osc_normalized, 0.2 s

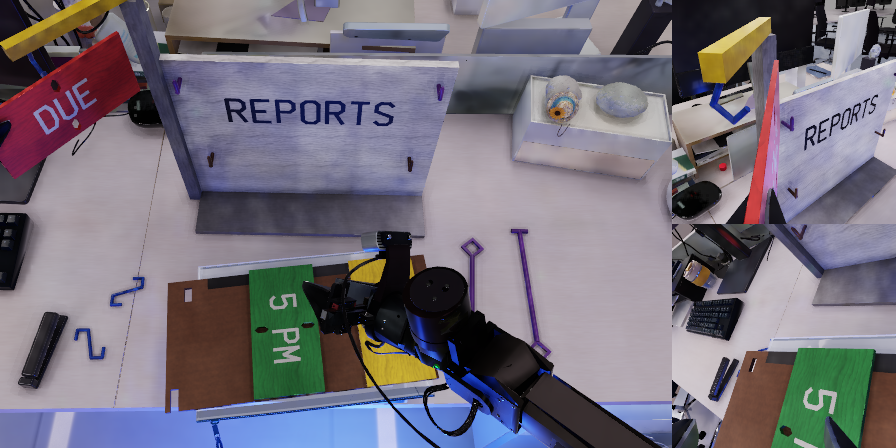R 292 -42 236, 63 67 -41, 30 -69 -66, 59. L 442 308 400, 69 -72 -10, -72 -70 2, 5. Camera 6 -6 899, 49 -7 -87, -10 -99 3

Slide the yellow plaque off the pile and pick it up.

[-0.002, -0.065, -0.082, -0.574, -0.049, 0.341, -0.38, 0.001, -0.002, 0.000, -0.002, 0.003, -0.005, 1.00]
